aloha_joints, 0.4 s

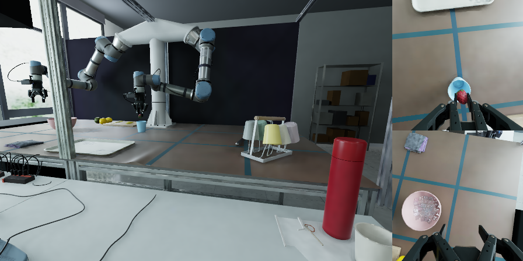R joints 96 -97 97 -89 135 -12, 449 -849 224, 7 3 -100, 15 -99 -2, 87. L joints -23 -139 -99 -77 -106 -67, 351 4 135, 0 -1 -100, -14 -99 1, 28. Camera 1677 753 282, -96 -22 -18, -22 97 0
[-0.408, -2.421, -1.724, -1.340, -1.847, -1.173, 0.32, 1.670, -1.685, 1.699, -1.560, 2.364, -0.217, 0.99]

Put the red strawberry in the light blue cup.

[-0.397, -2.404, -1.701, -1.381, -1.839, -1.181, 0.00, 1.670, -1.685, 1.699, -1.560, 2.364, -0.217, 0.99]
